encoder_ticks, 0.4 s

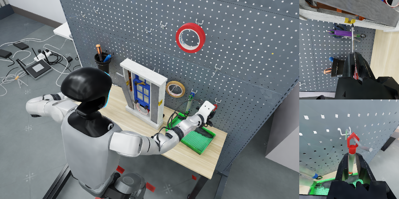R joints -53 -26 -21 43 12 14 -2, 449 -330 196, 90 -32 -29, -33 -94 1, 16. L joints 4 70 -6 -13 21 -6 13, 306 232 226, 93 -29 -20, -23 -7 -97, 5. Camera -223 -360 1014, 55 32 -77, 51 -86 0
1445,1749,1814,2542,2182,2211,2020,16,2093,2844,1979,1903,2292,1985,2195,5

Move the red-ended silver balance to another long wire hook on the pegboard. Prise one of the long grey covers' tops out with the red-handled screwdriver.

1502,1767,1810,2413,2194,2279,2002,28,2133,2820,1979,1983,2173,1771,2209,0
